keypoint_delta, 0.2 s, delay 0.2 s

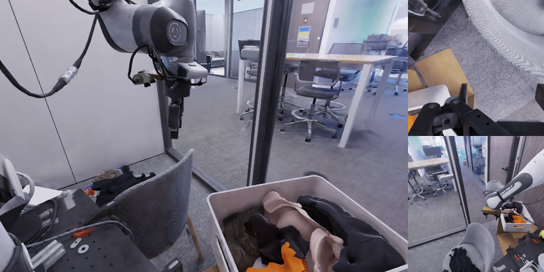R -92 243 563, -11 99 -1, 1 1 100, 82. Camera 545, -1 42 91, 100 3 0

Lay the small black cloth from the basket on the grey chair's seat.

R628490418477501519518497505
